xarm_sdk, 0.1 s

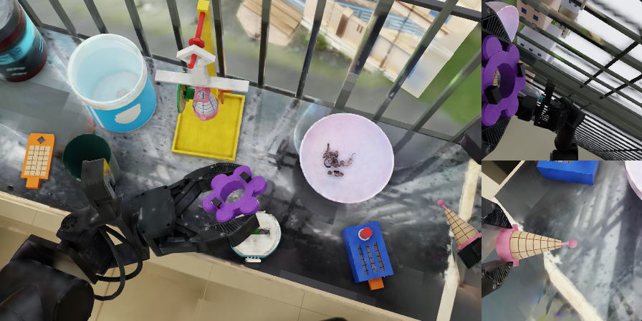R 197 -344 64, -18 6 -98, 27 -95 -11, 39. L 336 -21 165, 3 -99 15, -87 4 49, 86. Camera 174 34 891, 28 -6 -96, -21 -98 0
right.set_servo_cartesian([196.7, -343.8, 63.6, -173.4, 8.9, 17.1])
right.set_gripper_position(324)
left.set_servo_cartesian([335.7, -21.1, 165.2, 73.2, -59.4, 16.5])
left.set_gripper_position(706)

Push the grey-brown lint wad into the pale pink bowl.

right.set_servo_cartesian([191.2, -360.6, 52.7, -177.4, 11.1, 15.8])
right.set_gripper_position(0)
left.set_servo_cartesian([335.8, -21.2, 165.4, 73.2, -59.4, 16.4])
left.set_gripper_position(365)
